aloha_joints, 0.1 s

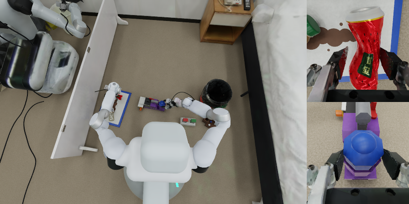R joints 1 54 -81 65 52 12 -26, 480 -45 121, 15 73 -66, 98 -20 1, 58. L joints 17 -56 16 -46 -129 7 -64, 555 433 85, 11 16 -98, 97 -25 7, 53. Camera 29 30 1491, 32 1 -95, 5 -100 0
[0.296, -0.982, 0.284, -0.808, -2.258, 0.127, -1.114, 0.52, 0.021, 0.942, -1.413, 1.132, 0.902, 0.203, -0.461, 0.57]

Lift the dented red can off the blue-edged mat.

[0.296, -0.982, 0.284, -0.808, -2.258, 0.127, -1.114, 0.12, 0.014, 0.946, -1.419, 1.122, 0.900, 0.200, -0.460, 0.18]
